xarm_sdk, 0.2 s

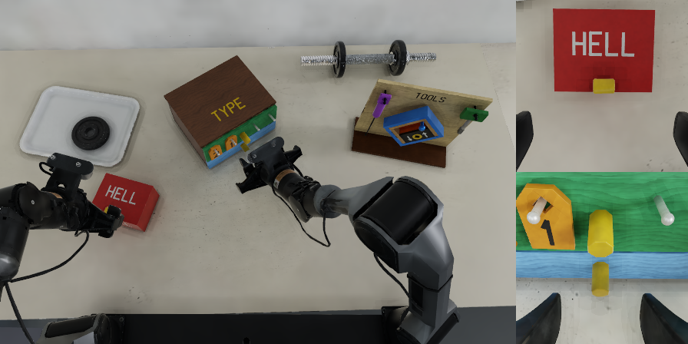R 380 -12 44, 69 45 -56, 55 -84 0, 56. L 219 303 156, 25 -8 -97, -30 -95 0, 104. Camera -1 -4 865, 38 -2 -92, -3 -100 1
right.set_servo_cartesian([379.7, -12.0, 43.5, -179.9, -55.7, 33.0])
right.set_gripper_position(452)
left.set_servo_cartesian([218.7, 303.2, 156.1, -179.9, -15.2, -17.7])
left.set_gripper_position(843)

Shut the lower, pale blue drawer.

right.set_servo_cartesian([355.4, -25.5, 78.7, -180.1, -56.9, 33.7])
right.set_gripper_position(787)
left.set_servo_cartesian([218.7, 303.0, 156.0, -179.9, -15.2, -17.6])
left.set_gripper_position(850)
